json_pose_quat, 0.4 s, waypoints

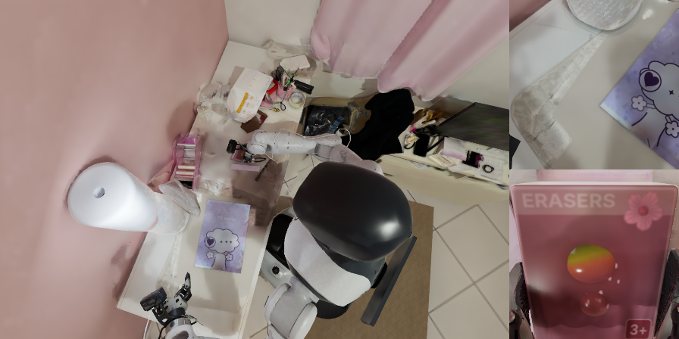R 517 -195 24, 31 13 -94, 38 -92 0, 88. L 354 446 325, 75 -32 -58, -37 -93 3, 120. Camera 202 148 1249, 17 -24 -96, -80 -60 0
{"right": {"position": [0.517, -0.195, 0.024], "rotation": [0.033, -0.966, -0.191, -0.168], "gripper": 0.088}, "left": {"position": [0.354, 0.446, 0.325], "rotation": [0.098, 0.874, -0.162, 0.447], "gripper": 0.120}}

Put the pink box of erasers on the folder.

{"right": {"position": [0.520, -0.195, 0.075], "rotation": [0.034, -0.966, -0.186, -0.175], "gripper": 0.069}}
